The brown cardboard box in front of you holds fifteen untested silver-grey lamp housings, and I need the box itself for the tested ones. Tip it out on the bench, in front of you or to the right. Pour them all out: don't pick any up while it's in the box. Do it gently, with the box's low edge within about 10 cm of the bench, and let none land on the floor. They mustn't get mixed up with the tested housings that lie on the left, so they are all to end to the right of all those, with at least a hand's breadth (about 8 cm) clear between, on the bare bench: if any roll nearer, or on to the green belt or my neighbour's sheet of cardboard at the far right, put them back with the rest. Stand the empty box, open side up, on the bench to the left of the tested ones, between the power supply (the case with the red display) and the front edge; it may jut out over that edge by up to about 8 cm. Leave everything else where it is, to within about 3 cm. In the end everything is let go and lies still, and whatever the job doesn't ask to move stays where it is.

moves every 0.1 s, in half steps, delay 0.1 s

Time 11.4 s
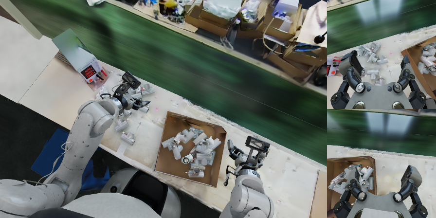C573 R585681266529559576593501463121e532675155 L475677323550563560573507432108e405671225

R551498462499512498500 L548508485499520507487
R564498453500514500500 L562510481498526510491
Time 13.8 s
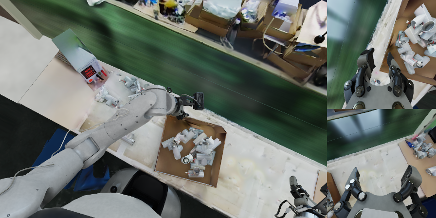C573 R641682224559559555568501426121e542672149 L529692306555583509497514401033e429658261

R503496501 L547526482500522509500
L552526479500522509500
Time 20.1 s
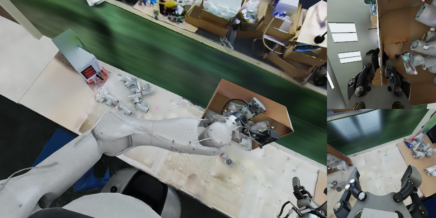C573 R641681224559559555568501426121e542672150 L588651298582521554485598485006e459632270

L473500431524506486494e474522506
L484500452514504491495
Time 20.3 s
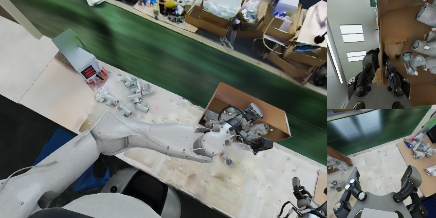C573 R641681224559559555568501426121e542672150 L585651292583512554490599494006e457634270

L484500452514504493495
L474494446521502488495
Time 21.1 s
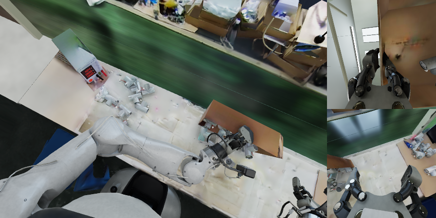C573 R641681224559559555568501426121e542672150 L575652272584484552505598521006e452641268

L478510455514502493495
L468504449522500485495
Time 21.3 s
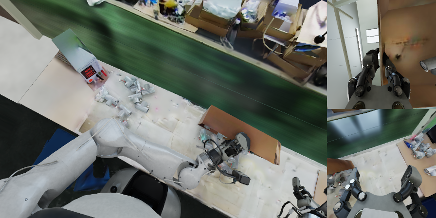C573 R641681224559559555568501426121e542672150 L572653269583480551507596526006e452642267

L477510453515504490495
L478514455516504492495e491528478
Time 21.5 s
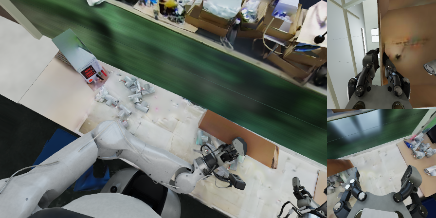C573 R641681224559559555568501426121e542672150 L569654262583471548513593534006e451645265

L468512449523502487495e491534471
L466524443523500487495
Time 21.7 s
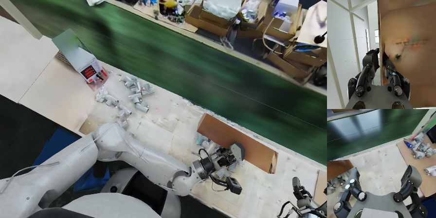C573 R641681224559559555568501426121e542672150 L566655259582465546516590540006e451647263

L472522447523502487495
L485512465514502491495
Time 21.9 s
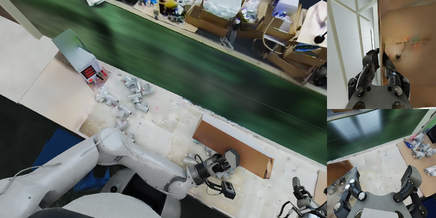C573 R641681224559559555568501426121e542672150 L563657254580457542521586547006e451649261

L487494473511502495495
L483472470514502493495
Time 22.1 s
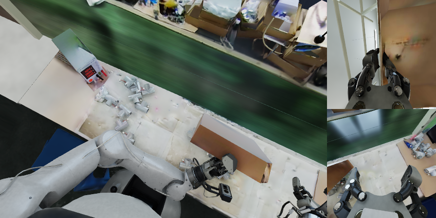C573 R641681224559559555568501426121e542672150 L562656250579454540523583551006e451650260

L488458475512502492495
L493450486506500495495
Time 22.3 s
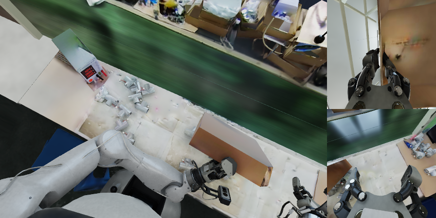C573 R641681224559559555568501426121e542672150 L560652248578451538524580554006e451649261

L497464495
L499484498
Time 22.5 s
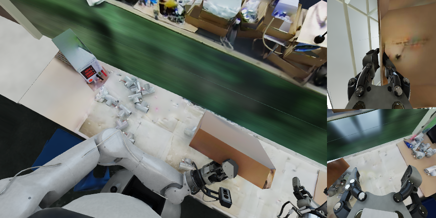C573 R641681224559559555568501426121e542672150 L560649248578450537525580555006e451648262

hold
hold
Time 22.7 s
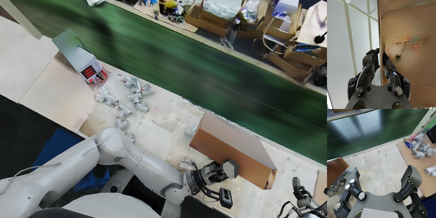C573 R641681224559559555568501426121e542672150 L560649248578450537525580555006e451648262

hold
L497470517494510505495
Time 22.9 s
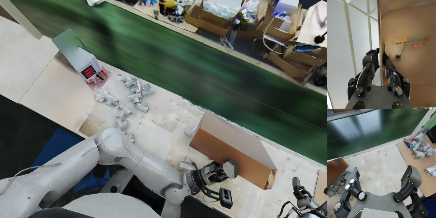C573 R641681224559559555568501426121e542672150 L560649248578450537525580555006e450647263

L494442534485518510495
L486422549481520511495
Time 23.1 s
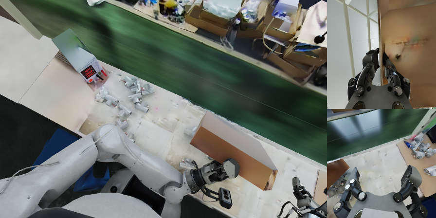C573 R641681224559559555568501426121e542672150 L560643252583457534525585547006e446643271

L483418548481522511495
L476424547482526513495
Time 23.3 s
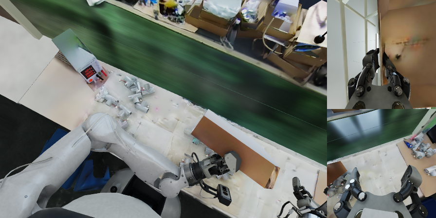C573 R641681224559559555568501426121e542672150 L558636256588464529524589538006e439637279

L472432547482528513495
L464454540483528515495
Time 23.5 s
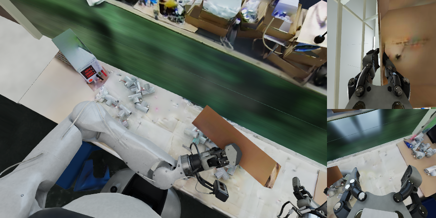C573 R641681224559559555568501426121e542672150 L556631260592469524523592531006e433632284

L457470534484528517495
L453482532486528518495
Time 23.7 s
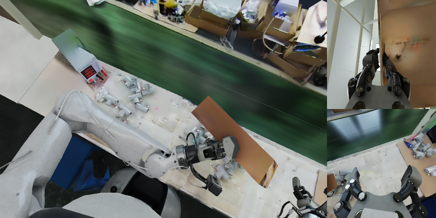C573 R641681224559559555568501426121e542672150 L552629263596477516519595523006e424625288

L451484532488530517495
L449488533491530518495e405452510
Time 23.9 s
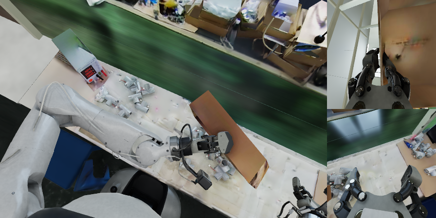C573 R641681224559559555568501426121e542672150 L546628266599486502514598515006e412618291

L447488537491530518495e410456502
L443488539491528518495
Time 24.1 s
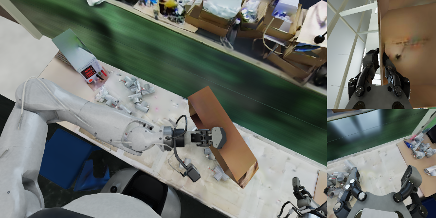C573 R641681224559559555568501426121e542672150 L541627269599492491508599510006e404614291

L441490539493528519495
L440492540494528521495
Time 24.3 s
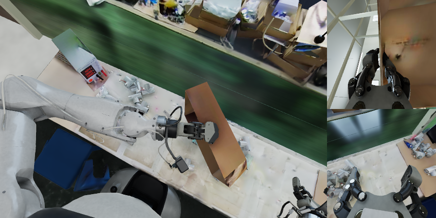C573 R641681224559559555568501426121e542672150 L536627270598498482504600507006e398610290

L435494545495528522495
L434494543497524521495
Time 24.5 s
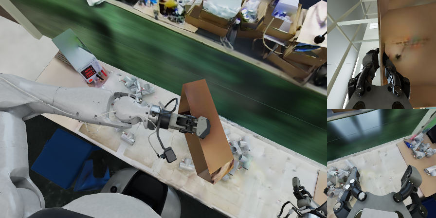C573 R641681224559559555568501426121e542672150 L528627274595507469494600505006e392605289

L434494543497522521495
L455494531498514514495
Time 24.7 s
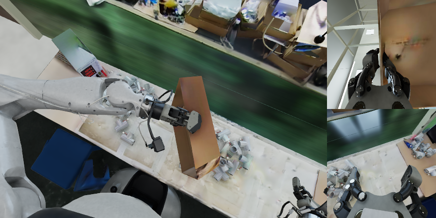C573 R641681224559559555568501426121e542672150 L522627278591514462487599505006e388602288

L453498527500512513495
L439508516499516521495
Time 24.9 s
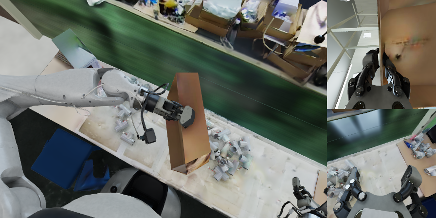C573 R641681224559559555568501426121e542672150 L518627278589517458483598505006e387601287

L442506523500512518495e477494489
L443508519500512518495e480498490
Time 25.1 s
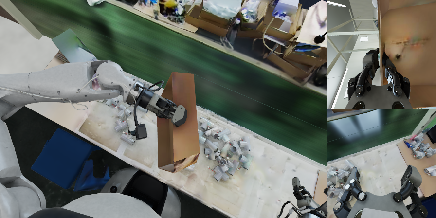C573 R641681224559559555568501426121e542672150 L510628281584525452475596507006e384600286

L435512513501514520495
L434514516500514518495
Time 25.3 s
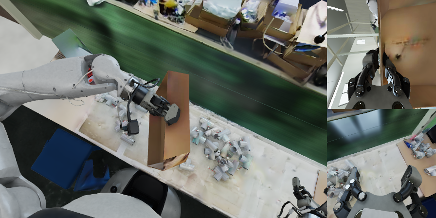C573 R641681224559559555568501426121e542672150 L504629281579531447468594508006e382599285

L434514514502514517495
L431520513503512521495
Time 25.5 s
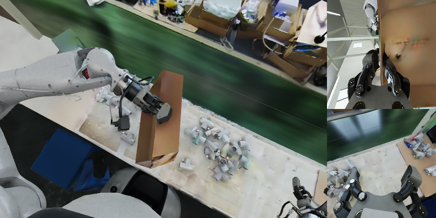C573 R641681224559559555568501426121e542672150 L497631282574537443462592511006e380598284

L428518512503512521495
L453510509502508513495
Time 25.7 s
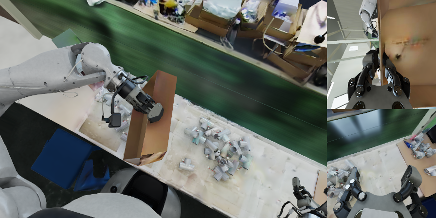C573 R641681224559559555568501426121e542672150 L492633283569542441458590513006e379597283

L456512510502506513495
L439518507503510516495
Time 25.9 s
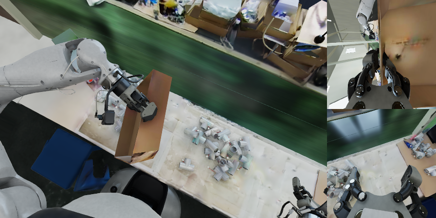C573 R641681224559559555568501426121e542672150 L488634283566545439454588515006e378596282

L427522511502510519495
L453514509502506513495
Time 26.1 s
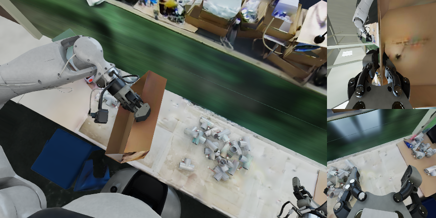C573 R641681224559559555568501426121e542672150 L480636284560550437449584518006e377596282

L453514509503506512495
L440518509503508516495
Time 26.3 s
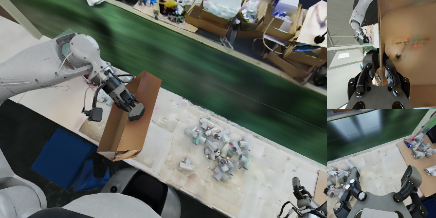C573 R641681224559559555568501426121e542672150 L476637284556553437447582521006e375595281

L429522514505508520495
L453516509503504512495
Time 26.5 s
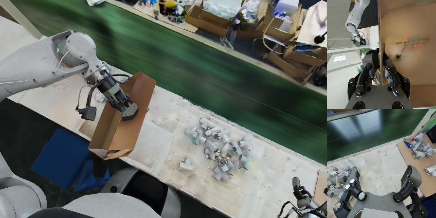C573 R641681224559559555568501426121e542672150 L469640286550558436442577524006e374595280

L454516511503502512495
L439522512503506516495
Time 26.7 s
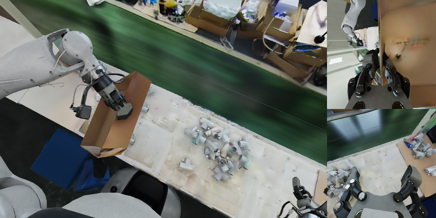C573 R641681224559559555568501426121e542672150 L463642287546562436438574527006e373594279

L432524515505506520495
L457516512503502512495
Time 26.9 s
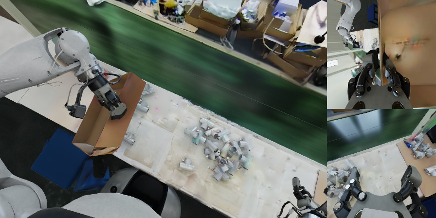C573 R641681224559559555568501426121e542672150 L458644287541565436435570529006e372593278

L452516512504502513495
L439524512505506515495
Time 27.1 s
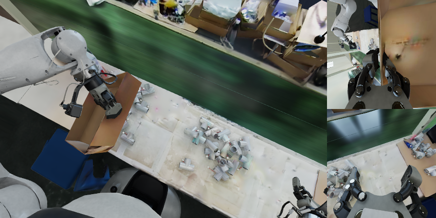C573 R641681224559559555568501426121e542672150 L454645288538567436433568530006e372588277

L430528516507506519495
L452518512504502513495
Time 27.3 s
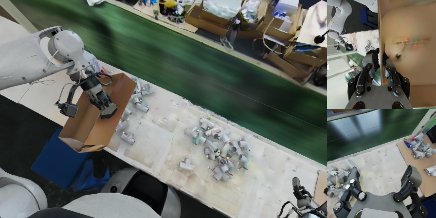C573 R641681224559559555568501426121e542672150 L447648290532571437430562534006e372583276

L454520511504502513495
L443526512505504515495
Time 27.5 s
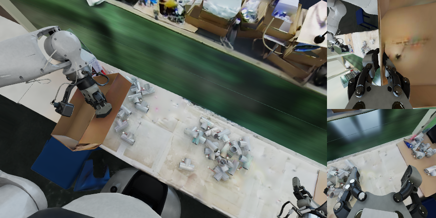C573 R641681224559559555568501426121e542672150 L444650290529573438428559535006e373580276

L431532513507504519495
L453522509504502513495
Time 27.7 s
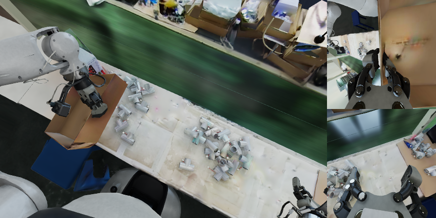C573 R641681224559559555568501426121e542672150 L437653292523576439424553538006e373578275

L455522508503502512495
L444530514504504513495e510478497
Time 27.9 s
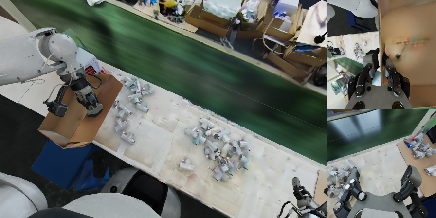C573 R641681224559559555568501426121e542672150 L431656293519578440423549540006e374576274

L432536515506504517495e513476498
L454524511504502513495
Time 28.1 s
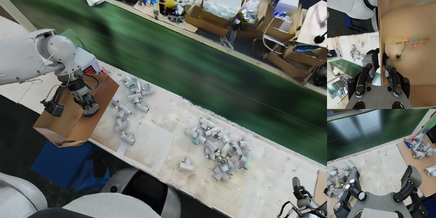C573 R641681224559559555568501426121e542672150 L426660294514580442421544542006e375574274

L456524510503502512495
L445532515506504513495
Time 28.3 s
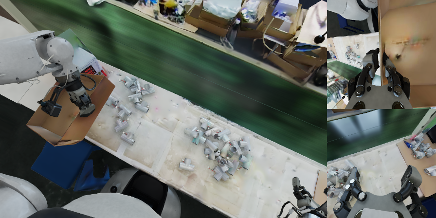C573 R641681224559559555568501426121e542672150 L423661295511581443420541543006e375573274

L434540516508502516495e520480504
L458528509503500512495e529472506
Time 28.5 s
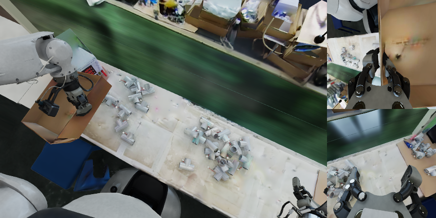C573 R641681224559559555568501426121e542672150 L416666297505583445418535546006e377571275

L455524513503500512495
L447534519506502513495
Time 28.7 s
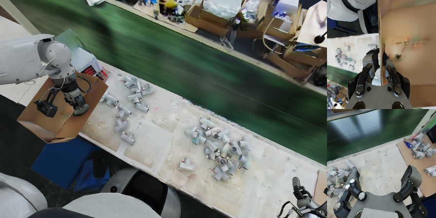C573 R641681224559559555568501426121e542672150 L412668298502585447417531547006e378571275

L435542518505502515495e524494513
L458530509503502510495e531486514
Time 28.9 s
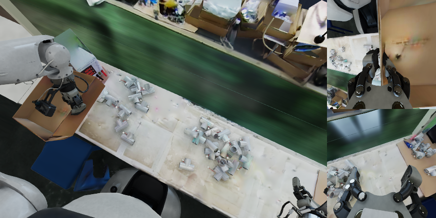C573 R641681224559559555568501426121e542672150 L406672300498586448417527548006e381570276

L456528515503500512495
L450536520505500511495
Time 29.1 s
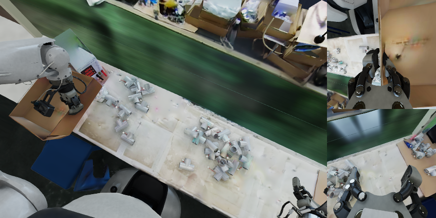C573 R641681224559559555568501426121e542672150 L403675302495587450416523549006e382570278

L438544523506500513495
L458530514503500510495e526502516
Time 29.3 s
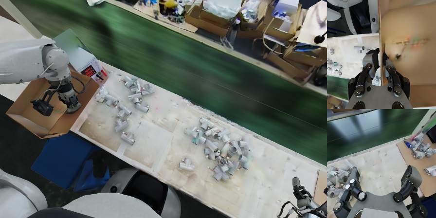C573 R641681224559559555568501426121e542672150 L398678303492587452415520550006e383571279

L459530516503500510495e531504518
L450536524506502513495
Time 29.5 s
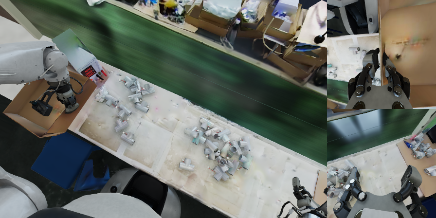C573 R641681224559559555568501426121e542672150 L394682306489588454415516550006e386572281

L440542527506500513495
L461528516502500508495
